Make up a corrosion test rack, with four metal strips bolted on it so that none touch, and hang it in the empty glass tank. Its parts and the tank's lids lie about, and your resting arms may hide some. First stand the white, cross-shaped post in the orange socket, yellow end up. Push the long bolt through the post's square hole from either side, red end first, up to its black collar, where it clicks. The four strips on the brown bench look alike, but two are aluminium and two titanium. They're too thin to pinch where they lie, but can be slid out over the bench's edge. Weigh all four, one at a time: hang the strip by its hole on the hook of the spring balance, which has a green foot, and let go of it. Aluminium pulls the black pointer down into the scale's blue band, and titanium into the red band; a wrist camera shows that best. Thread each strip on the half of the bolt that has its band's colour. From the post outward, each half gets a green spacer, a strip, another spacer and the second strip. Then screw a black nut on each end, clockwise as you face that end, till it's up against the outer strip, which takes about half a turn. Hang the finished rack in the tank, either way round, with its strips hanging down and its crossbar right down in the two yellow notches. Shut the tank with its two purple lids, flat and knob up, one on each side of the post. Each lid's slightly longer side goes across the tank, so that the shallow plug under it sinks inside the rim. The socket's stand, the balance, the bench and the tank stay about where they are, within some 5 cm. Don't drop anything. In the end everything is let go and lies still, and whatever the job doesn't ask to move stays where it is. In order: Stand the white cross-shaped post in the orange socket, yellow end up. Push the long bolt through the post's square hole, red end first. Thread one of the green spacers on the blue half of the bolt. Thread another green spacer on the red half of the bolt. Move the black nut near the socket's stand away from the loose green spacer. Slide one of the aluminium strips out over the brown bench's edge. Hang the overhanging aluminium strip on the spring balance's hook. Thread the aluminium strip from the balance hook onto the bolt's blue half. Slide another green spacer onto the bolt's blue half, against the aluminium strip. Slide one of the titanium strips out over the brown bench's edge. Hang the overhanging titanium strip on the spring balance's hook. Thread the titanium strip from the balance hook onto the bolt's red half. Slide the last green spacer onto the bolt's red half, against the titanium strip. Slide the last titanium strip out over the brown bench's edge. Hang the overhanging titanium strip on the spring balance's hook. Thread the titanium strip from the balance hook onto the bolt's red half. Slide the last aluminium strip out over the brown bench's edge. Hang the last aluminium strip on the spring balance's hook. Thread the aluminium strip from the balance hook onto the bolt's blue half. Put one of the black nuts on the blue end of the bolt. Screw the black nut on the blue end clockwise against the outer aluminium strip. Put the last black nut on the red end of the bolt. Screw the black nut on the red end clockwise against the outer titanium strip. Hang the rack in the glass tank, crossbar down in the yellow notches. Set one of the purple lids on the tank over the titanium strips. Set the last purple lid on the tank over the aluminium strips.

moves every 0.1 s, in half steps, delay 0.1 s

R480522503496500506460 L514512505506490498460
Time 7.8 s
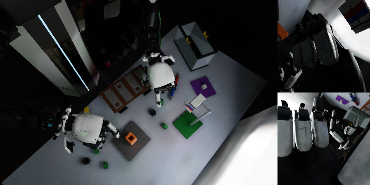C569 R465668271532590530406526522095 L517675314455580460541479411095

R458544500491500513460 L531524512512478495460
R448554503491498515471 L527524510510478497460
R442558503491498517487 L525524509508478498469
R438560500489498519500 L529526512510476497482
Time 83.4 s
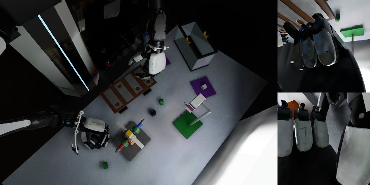C569 R454710264503594467401499487038 L496678341415542468552555435043

R499474512504502498507 L458502464494484494500
R495446526506504496507 L461504454493474488500
R497450520504504496506 L466502466496482492500
R498462500511512489505 L456500466496482496500
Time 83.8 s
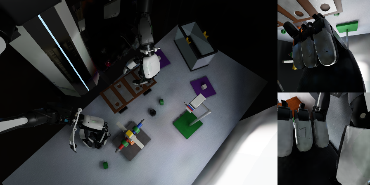C569 R453704268505595469401501488041 L490678334423545455563550440043

R491472486521522485505 L460500458494472492500
R485476475521528485505 L453502455493470490500
R482480467519528487505 L446506459496474492500
R482486469521526487500 L452526469496482496500
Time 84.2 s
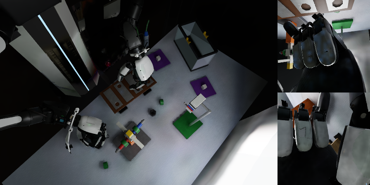C569 R451701265510598485401511507041 L486679326438548437579542455043

R482488469521528487500 L461544480496490498500
R480490465521528489500 L474536495
R480492465521528489500 L486520501
R480490463519528489500 L496504498
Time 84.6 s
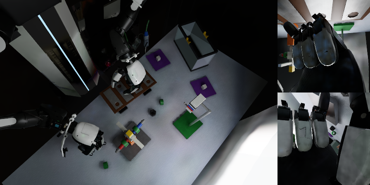C569 R448700262517598501405516528041 L480683323441546434580541457043

R480492463519528487500
R480492461519528487500
R478492461519528489500
R478492461517528487500
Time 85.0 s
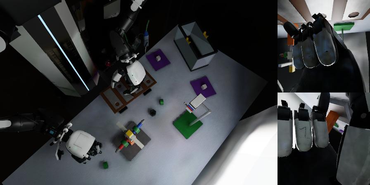C569 R445700257527595513413518547041 L480683323441547434581541457043

R478490461517528487500
R478492463519528487500
R478490463519528487500
R478490461517528489500
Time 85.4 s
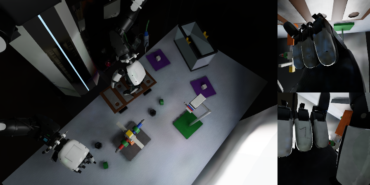C569 R441699251542588522429517568041 L480684323441547434581541457043

R478490461517528489500
R480490463517528487500
R478492463517528487500
R476492463517528487500
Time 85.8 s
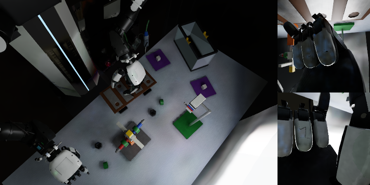C569 R439698246554581525443513581041 L480684323441547434581541457043

R476490463517530487500
R478490463513528487500
R482492469511522489500
R485494475510518493500
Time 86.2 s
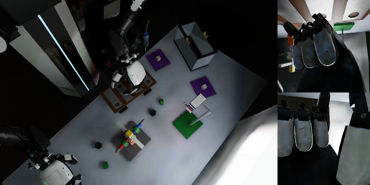C569 R435696240568570522463506593041 L480684323441547434581541457043

R489496485504510498500
R493496486504508496500
R493496486506512494500
R489496485506514494500
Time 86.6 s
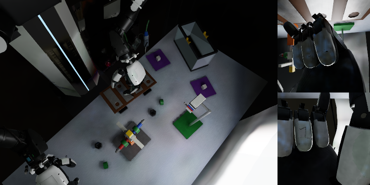C569 R434696237572567520471503596041 L480684323441547434581541457043

R489494485508514494500
R489496487506510496500
R493496488502506498500
R496498494
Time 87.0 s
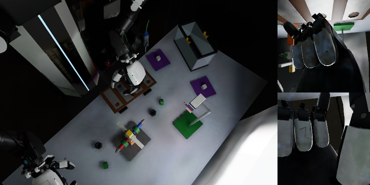C569 R432695235575563518477500597041 L480684323441547434581541457043

hold
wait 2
L502512502
L504522504502502500500
L503528514508502500500
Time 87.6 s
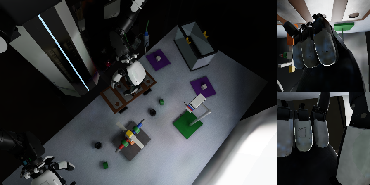C569 R432695235576563517478500598041 L481685323442547434581541457043

L501526518510500501500
L499516512508500502500
L499512512506500502500
L480514529508502506500
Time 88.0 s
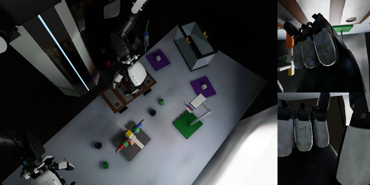C569 R432695235576563517478500598041 L481686324442548434581541458043

L463518546510504507500
L466518544512504507500
L465518548512504507500
L459518554512504507500
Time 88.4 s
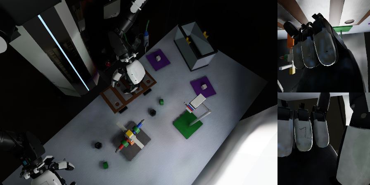C569 R432695235576563517478500598041 L480687326442547434581540457043

L463518550514504507500
L463518548514504507500
L463518548512502507500
L463518548515502509500
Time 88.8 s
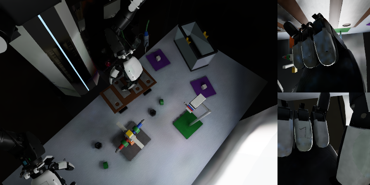C569 R432695235576563517478500598041 L477687330442548434582539457043

L468518542515504509500
L470518540515504509500
L470518540514504507500
L468518542514504507500
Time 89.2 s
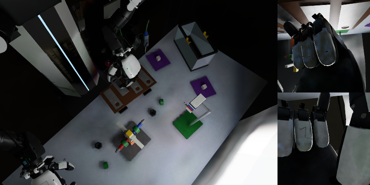C569 R432695235576563517478500598041 L475687333442548434581539457043

L468520542513502509500
L468520542513502509500
L470520540514504507500
L474518536515504509500
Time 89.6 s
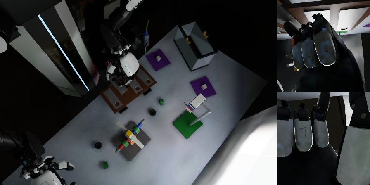C569 R432695235576563517478500598042 L474687335443548433582539458043

L476518531515504509500
L478518531515504509500
L478518531515504509500
L478518529515504509500
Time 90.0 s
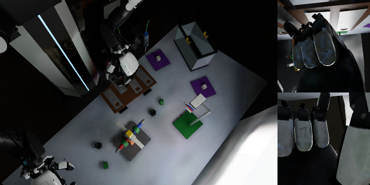C569 R432695235576563517478500598042 L473687335442548434582539457043

L480520529514504507500
L478520529514502507500
L478518529515502509500
L478518529515504509500
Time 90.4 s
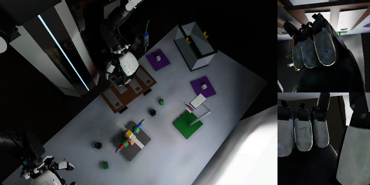C569 R432695235576563517478500598042 L473687335443548434582539458043

L478518529515504509500
L478518529515504509500
L478518529515504509500
L472520538515504509500
L467522548517504509500
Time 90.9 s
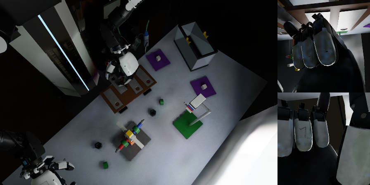C569 R432695235576563517478500598042 L473687336442548434582539457043

L467522546517502509500
L472522540517502509500
L481504517506502508500
L490488499498502504500
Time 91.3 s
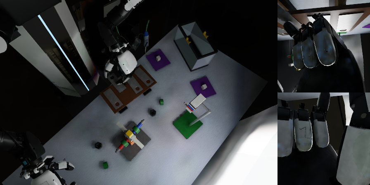C569 R432695235576563517478500598042 L472687337443548434582539458043

L496466492492496506483
L503444484486490509483
L509452487487482515489
L512468495489478521500
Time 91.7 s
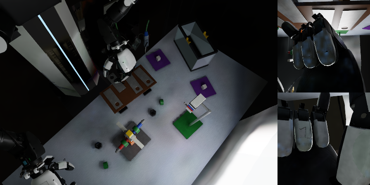C569 R432695235576563517478500598042 L471681336443541429581543460033

L509488510495478524500
L507498518499478526500
L505504520501478526500
L505508520503478526500
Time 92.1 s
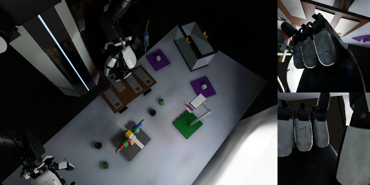C569 R432695235576563517478500598042 L472678337450526417577557471031

L505510522504480528500
L505512524504480528500
L507514526507480526500
L507514524508478528500
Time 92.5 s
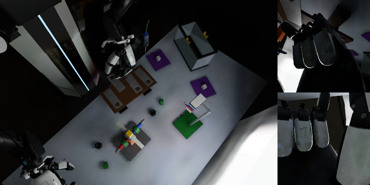C569 R432695235576563517478500598042 L472679340460517410567572484031

L507512522508478528500
L505514526508480528500
L507514524508480528500
L507518526510482527500
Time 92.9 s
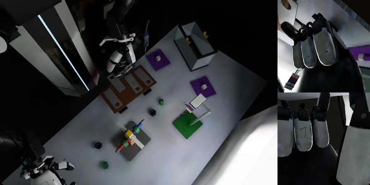C569 R432695235576563517478500598042 L473681344474513404549587499031

L509518524510482527500
L511522521510482527500
L513526519510482529500
L515528517508484530500
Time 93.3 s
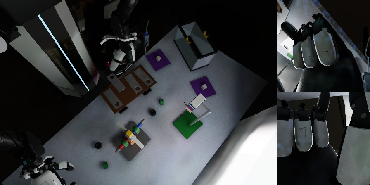C569 R432695235576563517478500598042 L476685347486514402529595509031

L515532515510486529500
L513532513509490526500
L509524510507494520500
L502518504507496512500
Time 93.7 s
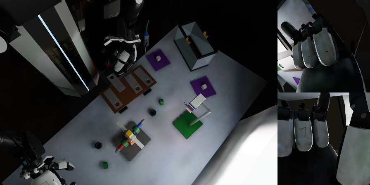C569 R432695235576563517478500598042 L478689349493516402511598515031

L498516496507496510500
L495512490505494510500
L495510486502494508500
L495510488503494510500
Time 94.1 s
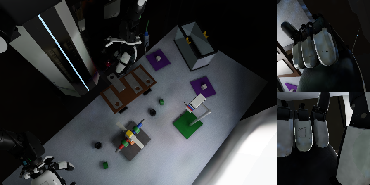C569 R432695235576563517478500598042 L479692348496520402504598520031

L495508488502496508500
L498504494
hold
hold
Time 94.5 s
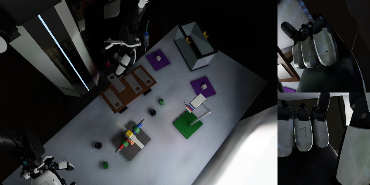C569 R432695235576563517478500598042 L478693347497521402501598521031

hold
L493500480
L486498465
L482496457
L480496459
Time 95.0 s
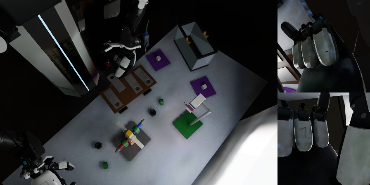C569 R432695235576563517478500598042 L477694342496522402502598522031

L483496475
L489496489496498504471
L494498498498500502471
L496500502500502500484
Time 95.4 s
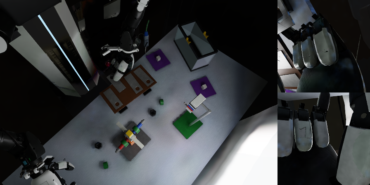C569 R432695235576563517478500598042 L475693339496520402500598520003

hold
hold
hold
L496490506
L493482512
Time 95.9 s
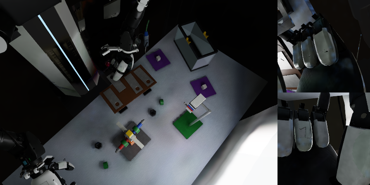C569 R432695235576563517478500598042 L475693339497520402500598520002

L489468515
L491460515
L496472508
L500488504
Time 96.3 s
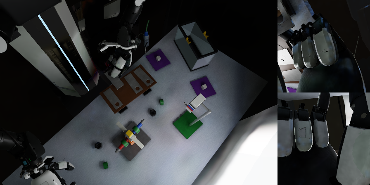C569 R432695235576563517478500598042 L473688341497520402500598520002

hold
hold
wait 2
L504492500502486506500
L508484498505470510500
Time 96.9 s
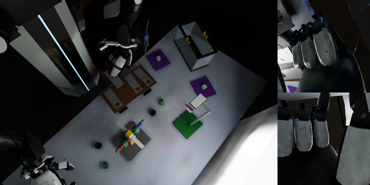C569 R432695235576563517478500598042 L474687341499520402499598520002

L506482500505466512500
L506480500505466512500
L510482497503468510500
L514482493501466510500
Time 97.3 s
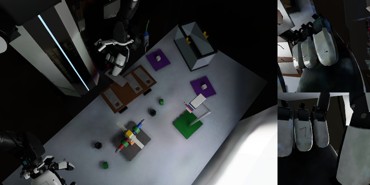C569 R432695235576563517478500598042 L476683341524525406483596521002

L516484491498466508500
L517484489496466508500
L519484485494466508500
L519484483492466508500
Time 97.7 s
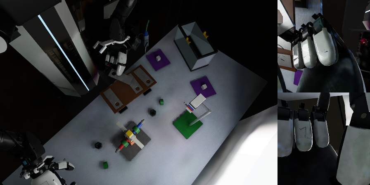C569 R432695235576563517478500598042 L481681340547527416472595515001

L519486483493466510500
L519488483491468511500
L521488483489466511500
L521488481489468511500
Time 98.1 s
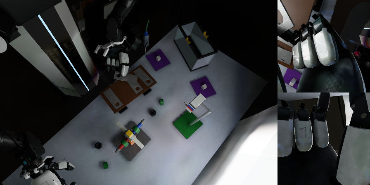C569 R432695235576563517478500598042 L487678337565527429464593501001

L519488481487468513500
L521488483487468513500
L521490483487470511500
L523490481485468511500
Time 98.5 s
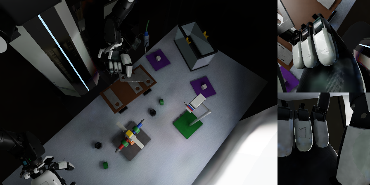C569 R432695235576563517478500598042 L492677335578528445457589484001

L523492481483470513500
L525492481483470513500
L527492480483470511500
L527492480481470511500
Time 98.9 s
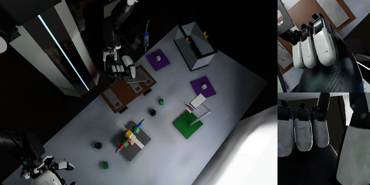C569 R432695235576563517478500598042 L496675332586531459454583467001

L527494480481470511500
L527494480481470511500
L531496478478470509500
L533496476476472507500
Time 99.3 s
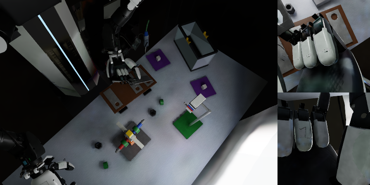C569 R432695235576563517478500598042 L502674330590535475457573447001

L537498476476472505500
L537498476476470505500
L537500476474470505500
L537502474474472503500
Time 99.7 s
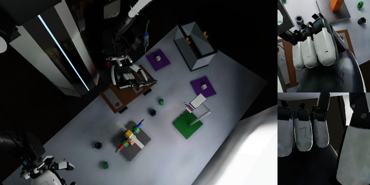C569 R432695235576563517478500598042 L509674326592537489467561428001

L537504474474472503500
L537504474472472504500
L537502474472472502500
L539504476472472502500
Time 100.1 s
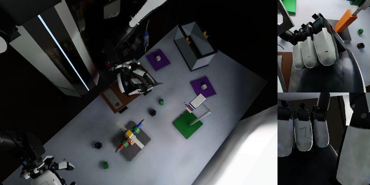C569 R432695235576563517478500598042 L517675323592540501481546413001

L539506476472472502500
L539506474472472500500
L539504474472472500500
L537504474472472500500
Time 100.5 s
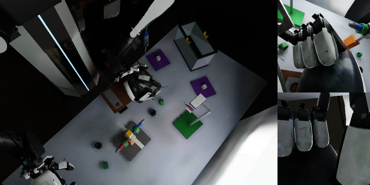C569 R432695235576563517478500598042 L526676319589544513501526403001

L537506474470472500500
L537508474470472500500
L538506472470474500500
L540506472470474500500
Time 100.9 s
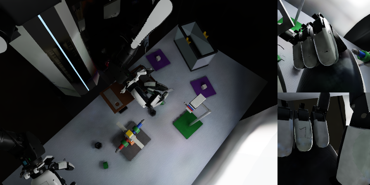C569 R432695235576563517478500598042 L533678315585549520520506402001

L542504470476478495500
L538502468482484493500
L532504470486488495500
L523502479490490497500
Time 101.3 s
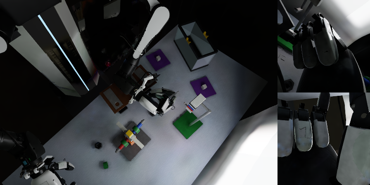C569 R432695235576563517478500598042 L541679309583550523531492405001

L517500481494494496500
L513498481
L511498483
L511498483
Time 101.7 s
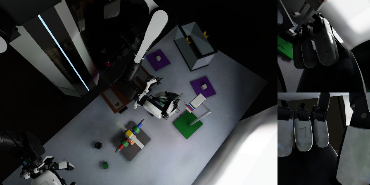C569 R432695235576563517478500598042 L543679307584549524534489406001

L511498483
L511498483
L509498485
L506498492
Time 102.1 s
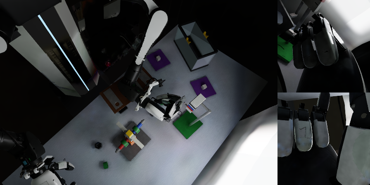C569 R432695235576563517478500598042 L545679304584549524534489406001

L502498496
hold
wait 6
L502502496502498504500
L502502494506498508500
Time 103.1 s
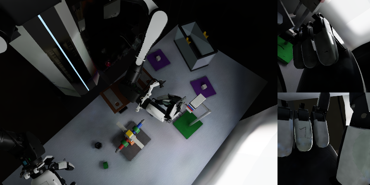C569 R432695235576563517478500598042 L546679304583550525534489407001

L509498483504500506500
L517498477
L523496477
L523498477
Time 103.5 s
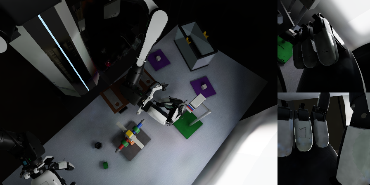C569 R432695235576563517478500598042 L547679300581552526534492406001

L513502485
L504506494
L498516500
L498522502
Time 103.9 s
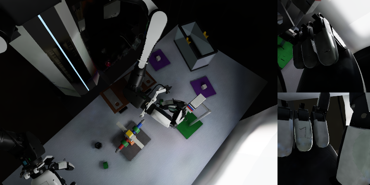C569 R432695235576563517478500598042 L550679298581552526535492407001

L498522502
L498516502
L498514502
L500516502
